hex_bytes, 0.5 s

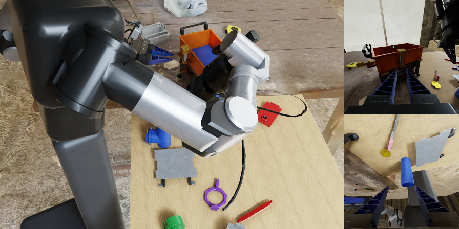R 21 744 732, -53 84 10, -18 0 -98, 73. L -9 731 981, 99 1 -12, -12 0 -99, 28. Camera 895, 0 73 69, 100 0 0

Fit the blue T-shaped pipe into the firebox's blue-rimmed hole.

82F89083278384D71D4A0800800800800800800BAC
